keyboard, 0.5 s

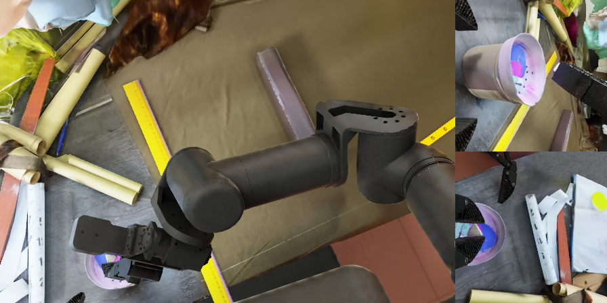R -200 1008 31, -53 85 -4, 13 13 98, 17. L -214 1113 -33, 19 43 88, 98 1 -21, 105. Camera 1158, 0 98 22, 100 0 0

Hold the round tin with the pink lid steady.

R> d1 w2 x17 L> a1 r1 w1 x1
